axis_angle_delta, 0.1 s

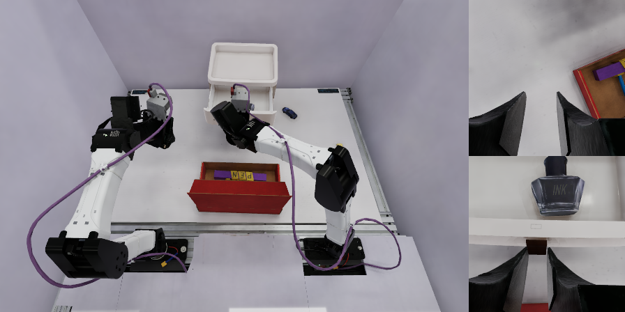R 419 16 195, 89 -8 -45, -8 -100 1, 20. L 322 254 243, 68 -33 -65, -43 -90 1, 35. Camera -117 27 853, 51 1 -86, 0 -100 -2

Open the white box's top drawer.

right position: -0.5 -0.3 0.0; rotation: -0.42 0.85 0.32 1.2; gripper: 0.0
left position: 0.0 0.0 0.0; gripper: 3.4
